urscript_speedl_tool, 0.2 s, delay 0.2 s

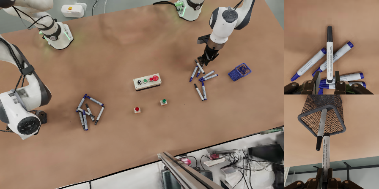R -684 757 96, -76 62 17, -18 4 -98, 13. L 416 871 457, 6 98 -18, 95 0 32, 30. Camera 951, 0 96 27, 100 0 0

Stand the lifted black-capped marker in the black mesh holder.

speedl(in_tool([0.065, 0.001, 0.050, 0.00, 0.00, 0.00]), a=5) # right
rq_move(253) # right
speedl(in_tool([-0.001, 0.002, 0.072, 0.00, 0.00, 0.00]), a=5) # left
rq_move(168) # left
